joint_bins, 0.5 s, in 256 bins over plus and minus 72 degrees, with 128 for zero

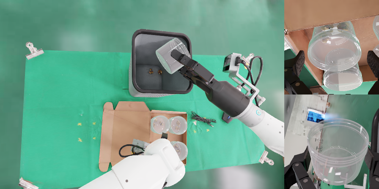R joints 93 -47 -66 75 -21 -22 72, 644 6 400, 65 76 -9, 16 -24 -96, 80. L joints -110 82 89 -73 92 73 134, 338 -48 64, -10 -28 -96, 95 -32 0, 97. Camera 459 197 850, 16 -22 -96, -6 -98 21

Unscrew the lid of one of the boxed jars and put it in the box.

114 140 142 132 129 121 114 162 129 128 128 128 129 127 128 255
